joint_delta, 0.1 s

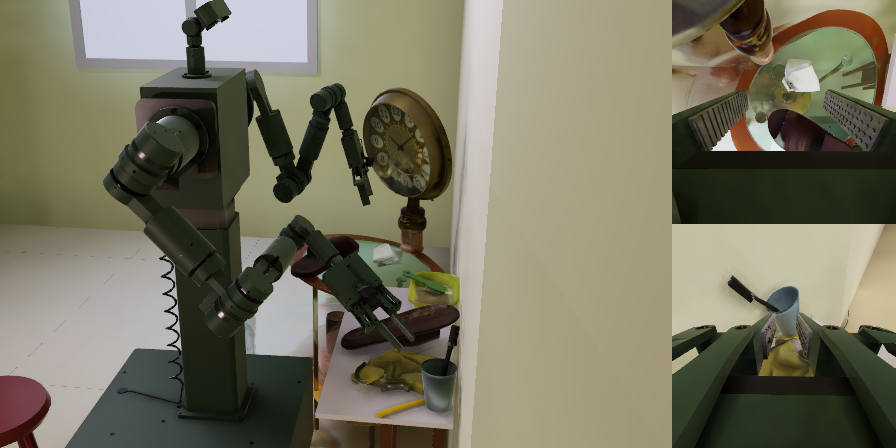R joints 140 -76 0 98 -2 -115 -42, 512 -364 139, 68 -51 -53, -72 -58 -38, 26. L joints -108 -87 109 -140 -7 140 -24, 390 424 180, 29 -2 -96, -2 -100 2, 85. Camera 518 -1775 908, -10 93 -34, 99 10 0

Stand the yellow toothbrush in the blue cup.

R495488552520538488523502
